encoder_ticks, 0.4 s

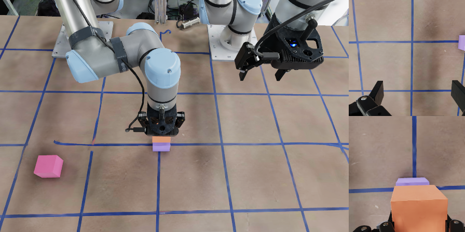R joints 113 -63 87 -115 -91 24, 549 2 129, 0 0 -100, 1 -100 0, 53. L joints -90 -94 -82 -93 90 0, 525 245 366, 0 0 -100, 0 -100 0, 86. Camera 883 -2 795, -50 6 -86, 3 100 6
3334,1333,3042,734,1013,2317,53,1029,977,1112,993,3077,2043,86

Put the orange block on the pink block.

3336,1316,3023,769,1013,2319,13,1029,977,1112,993,3077,2043,86
